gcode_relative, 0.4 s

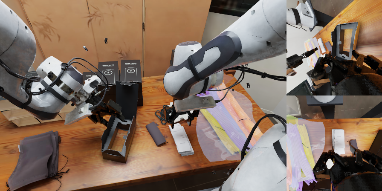R 307 -229 93, -22 0 -98, -2 100 0, 70. L 353 35 107, -22 -59 -78, 27 73 -63, 87. Camera -117 6 720, 70 -12 -70, -17 -99 0

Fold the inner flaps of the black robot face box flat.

T1 G91 G1 X0.0 Y0.0 Z0.0 A0.0 B0.0 C0.0 S69.5
T2 G91 G1 X-26.9 Y-33.5 Z-12.8 A18.7 B-6.6 C-1.0 S85.8
